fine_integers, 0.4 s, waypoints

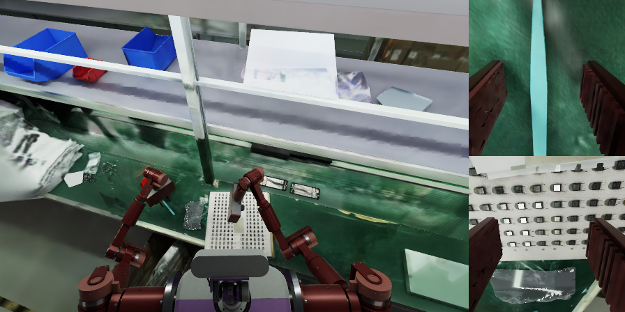R 423 23 122, 3 23 -97, -100 8 -1, 45. L 541 396 21, 0 0 -100, 68 -74 0, 40. Camera -78 -19 1217, 62 1 -79, -1 -100 -2
42316,2316,12220,-20053,21726,2266,4482,54071,39630,2058,29262,11416,-8,3957

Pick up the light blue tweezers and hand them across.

42130,2379,11998,-20065,21756,2263,4373,54001,39632,1106,29310,11410,-102,3794
